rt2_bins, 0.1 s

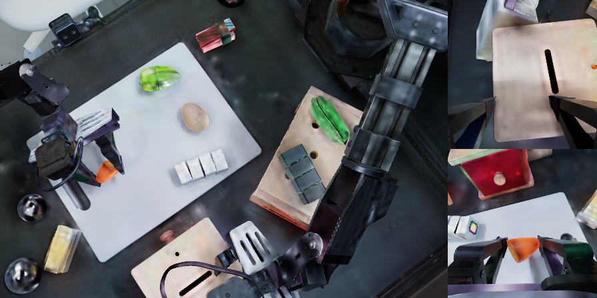R -22 -78 65, 71 1 -71, -17 -97 -18, 40. L 249 -11 123, -3 -61 -79, -99 9 -4, 57. Camera 164 30 794, -15 11 -98, 57 82 1

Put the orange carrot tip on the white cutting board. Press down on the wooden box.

0 127 127 122 128 128 128 149 128 128 128 128 128 128 22
